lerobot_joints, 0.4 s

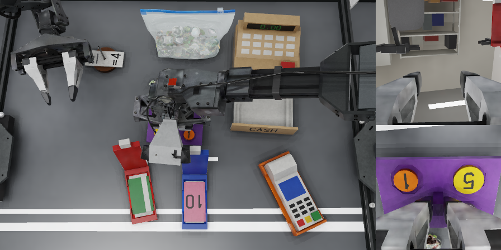R joints -10 37 -12 -1 67 -95, 76 19 43, 1 -1 -100, 7 100 -1, 10. L joints 60 27 29 -43 107 -24, 104 244 131, -97 -19 -16, 19 -98 -1, 39. Camera -158 -16 826, 28 1 -96, 0 -100 -1
{"right_j1.pos": -10.2, "right_j2.pos": 37.4, "right_j3.pos": -11.5, "right_j4.pos": -0.7, "right_j5.pos": 66.5, "right_j6.pos": -94.7, "right_grip.pos": 15, "left_j1.pos": 59.7, "left_j2.pos": 27.3, "left_j3.pos": 28.6, "left_j4.pos": -43.4, "left_j5.pos": 106.7, "left_j6.pos": -23.7, "left_grip.pos": 61}

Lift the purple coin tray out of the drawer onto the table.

{"right_j1.pos": -10.2, "right_j2.pos": 37.8, "right_j3.pos": -11.0, "right_j4.pos": -0.4, "right_j5.pos": 65.3, "right_j6.pos": -94.7, "right_grip.pos": 0, "left_j1.pos": 59.7, "left_j2.pos": 27.3, "left_j3.pos": 28.6, "left_j4.pos": -43.4, "left_j5.pos": 106.7, "left_j6.pos": -23.7, "left_grip.pos": 62}
